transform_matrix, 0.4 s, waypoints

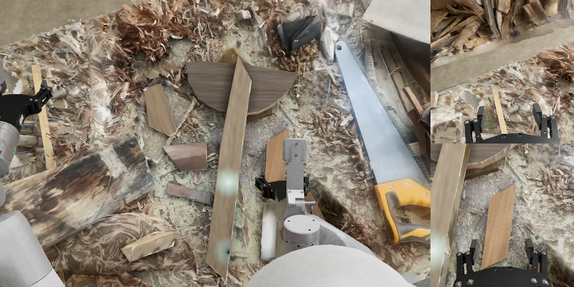R 299 -113 67, 59 -15 -79, -24 -97 1, 70. L 570 334 224, 80 -19 -57, -26 -97 -4, 71. Camera 127 79 1162, 25 -7 -97, -27 -96 0
right matrix: 0.771 -0.238 0.591 0.299 -0.185 -0.971 -0.149 -0.113 0.610 0.006 -0.793 0.067; gripper: 0.070
left matrix: 0.538 -0.259 0.802 0.570 -0.177 -0.965 -0.192 0.334 0.824 -0.039 -0.565 0.224; gripper: 0.071

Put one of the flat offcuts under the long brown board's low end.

right matrix: 0.751 -0.361 0.553 0.332 -0.293 -0.933 -0.210 -0.118 0.592 -0.004 -0.806 0.032; gripper: 0.064
